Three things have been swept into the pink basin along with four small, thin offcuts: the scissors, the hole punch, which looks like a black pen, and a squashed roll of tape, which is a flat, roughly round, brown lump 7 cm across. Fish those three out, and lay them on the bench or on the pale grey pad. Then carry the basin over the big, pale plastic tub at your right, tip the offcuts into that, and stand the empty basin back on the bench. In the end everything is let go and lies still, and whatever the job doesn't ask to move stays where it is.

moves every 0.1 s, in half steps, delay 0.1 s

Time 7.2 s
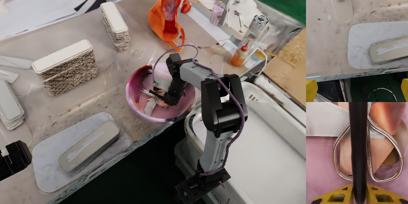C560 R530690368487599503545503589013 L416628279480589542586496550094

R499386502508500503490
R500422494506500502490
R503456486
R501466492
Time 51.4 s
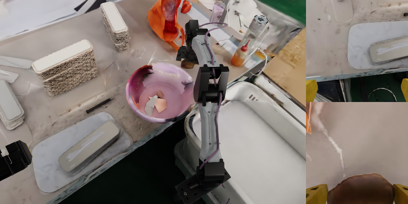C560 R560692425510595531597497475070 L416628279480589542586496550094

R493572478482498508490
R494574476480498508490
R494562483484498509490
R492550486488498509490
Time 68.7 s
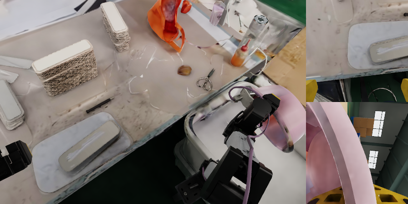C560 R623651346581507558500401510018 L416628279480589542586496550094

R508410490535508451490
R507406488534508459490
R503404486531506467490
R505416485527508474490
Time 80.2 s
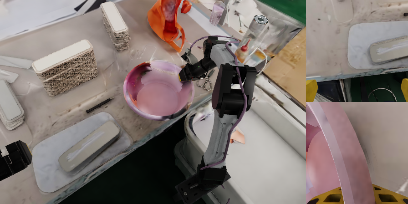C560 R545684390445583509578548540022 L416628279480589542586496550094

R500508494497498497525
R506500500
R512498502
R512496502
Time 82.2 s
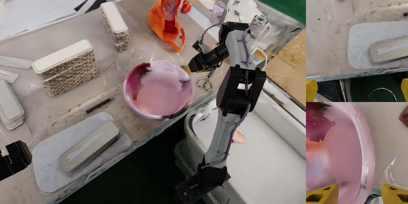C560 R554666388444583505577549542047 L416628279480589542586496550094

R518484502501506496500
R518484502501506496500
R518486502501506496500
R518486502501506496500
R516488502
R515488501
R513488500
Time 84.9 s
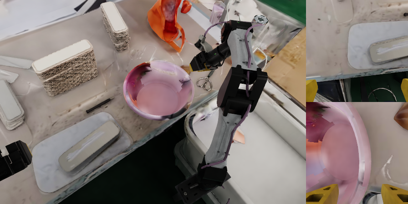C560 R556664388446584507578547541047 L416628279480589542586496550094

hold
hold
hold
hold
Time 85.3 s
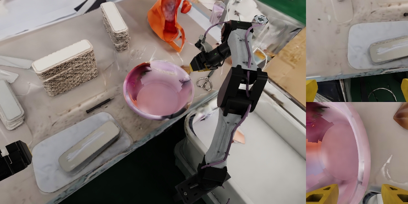C560 R556664388446584507578547540047 L416628279480589542586496550094

hold
hold
hold
hold
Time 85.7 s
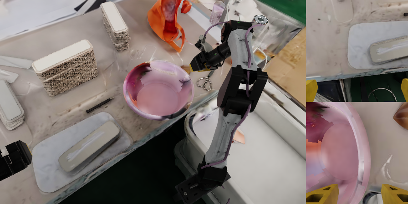C560 R556664388446584507578547540047 L416628279480589542586496550094

R500496500
R502496501
R501496503
R500496500
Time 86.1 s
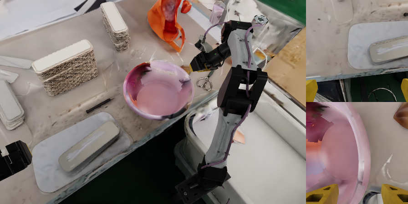C560 R556664388446584507578547540047 L416628279480589542586496550094

R499496502
done
